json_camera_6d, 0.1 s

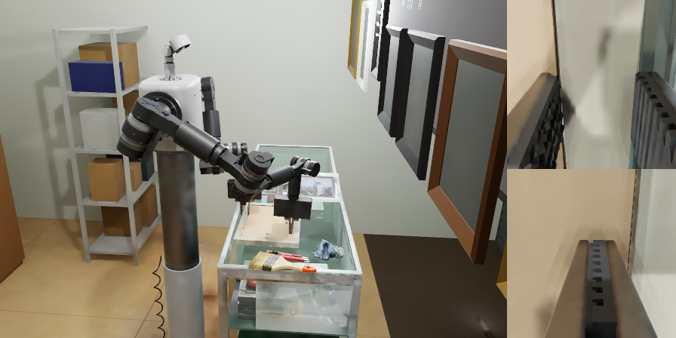R 149 244 1796, -4 94 34, 99 9 -11, 0. L -36 184 1956, 1 94 33, -99 -4 12, 24. Camera 877, 0 -94 -34
{"right": {"position": [0.149, 0.244, 1.796], "rotation": [0.134, -0.335, 0.933, 0.990, 0.088, -0.111], "gripper": 0.000}, "left": {"position": [-0.036, 0.184, 1.956], "rotation": [-0.127, 0.327, -0.937, -0.992, -0.036, 0.122], "gripper": 0.024}}

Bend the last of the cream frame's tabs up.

{"right": {"position": [0.155, 0.244, 1.794], "rotation": [0.142, -0.326, 0.935, 0.989, 0.081, -0.122], "gripper": 0.000}, "left": {"position": [-0.039, 0.183, 1.958], "rotation": [-0.135, 0.332, -0.933, -0.991, -0.046, 0.127], "gripper": 0.000}}
